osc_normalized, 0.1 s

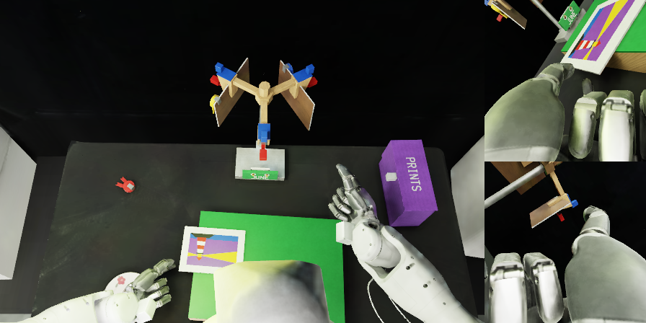R 534 -183 204, 68 68 27, -47 12 88, 93, tips -62 -45 199, -60 -153 199, -22 -77 99, -1 -79 92, 17 -86 81. L 320 242 69, 64 -76 -6, -9 0 -100, 22, tips -44 83 194, -43 113 195, -20 76 100, 0 77 94, 19 84 83. Camera 49 44 1232, 45 1 -90, 2 -100 -1

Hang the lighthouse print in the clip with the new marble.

[0.000, 0.000, 0.000, 0.000, 0.000, 0.000, -0.99, 0.000, 0.000, 0.000, 0.000, 0.000, 0.000, 0.000, 0.000, 0.000, 0.000, 0.000, 0.000, 0.000, 0.000, 0.000, -0.025, -0.018, -0.025, -0.004, 0.032, 0.021, 0.54, 0.000, 0.000, 0.000, 0.000, 0.000, 0.000, 0.000, 0.000, 0.000, 0.000, 0.000, 0.000, 0.000, 0.000, 0.000]
